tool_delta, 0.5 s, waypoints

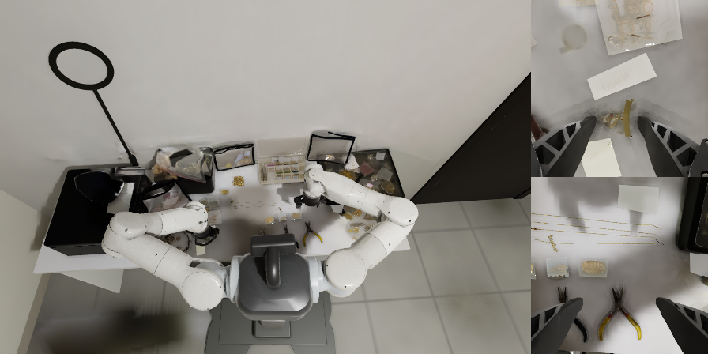R 175 1209 544, 0 100 0, 99 0 15, 79. L -302 1310 438, 2 100 0, 100 -2 -6, 45. Camera 1326, -2 86 51, 100 2 0

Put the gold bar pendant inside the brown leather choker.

R500500500500500500501 L501500504500500500499
